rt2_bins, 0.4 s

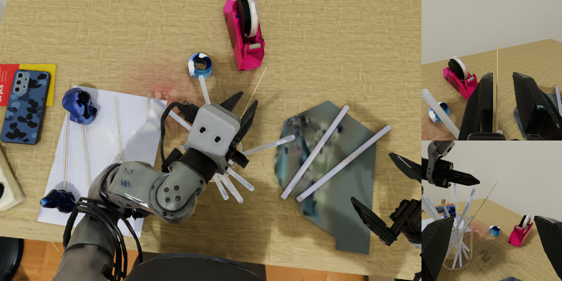R 212 -226 270, 57 81 10, 81 -58 8, 78. L 300 -31 274, 86 -48 -16, -47 -88 8, 19. Camera 149 19 701, 20 -1 -98, 12 -99 4

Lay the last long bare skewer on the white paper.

0 128 128 128 128 128 128 10 140 125 126 124 127 126 191
